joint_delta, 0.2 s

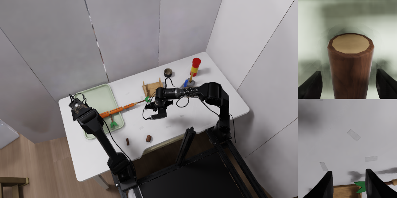R joints 57 108 -81 -12 64 -108, 240 -11 149, 16 -3 -99, 18 98 0, 33. L joints 16 128 -86 -16 57 -63, 399 373 25, -1 -25 -97, 100 -1 -1, 56. Camera -333 279 1292, 49 -20 -85, -38 -92 -1

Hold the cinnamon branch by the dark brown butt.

R500500500500500500499 L500500500500499500496
